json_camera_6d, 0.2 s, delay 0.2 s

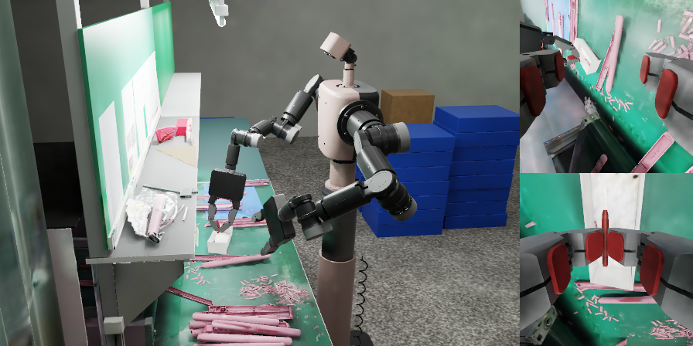R -172 247 2139, -18 96 21, 98 20 -10, 9. L 4 225 1792, -28 35 89, 23 93 -29, 106. Camera 1027, 0 -94 -34
{"right": {"position": [-0.172, 0.247, 2.139], "rotation": [0.135, -0.186, 0.973, 0.975, 0.199, -0.097], "gripper": 0.009}, "left": {"position": [0.004, 0.225, 1.792], "rotation": [0.934, -0.122, 0.337, 0.228, 0.928, -0.294], "gripper": 0.106}}

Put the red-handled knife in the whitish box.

{"right": {"position": [-0.172, 0.253, 2.139], "rotation": [0.125, -0.185, 0.975, 0.975, 0.205, -0.086], "gripper": 0.009}, "left": {"position": [0.004, 0.225, 1.791], "rotation": [0.934, -0.122, 0.336, 0.227, 0.929, -0.294], "gripper": 0.106}}
